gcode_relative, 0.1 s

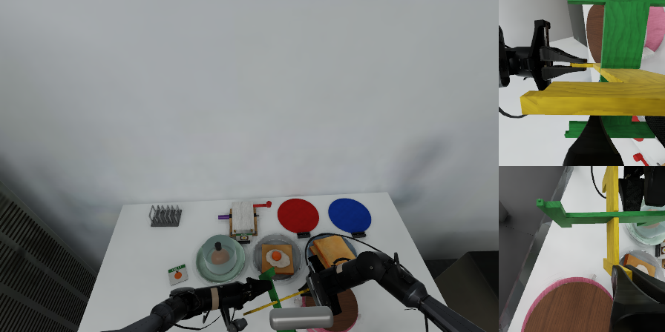R 160 -86 200, 6 61 -79, 92 27 28, 6. L 177 25 189, 22 -93 -28, 17 32 -93, 54. Camera -101 59 959, 70 -2 -71, -5 -100 -2

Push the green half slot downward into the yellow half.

T1 G91 G1 X0.0 Y0.0 Z0.0 A0.0 B0.0 C0.0 S0.0
T2 G91 G1 X-1.0 Y4.8 Z1.2 A0.0 B0.0 C0.0 S54.5
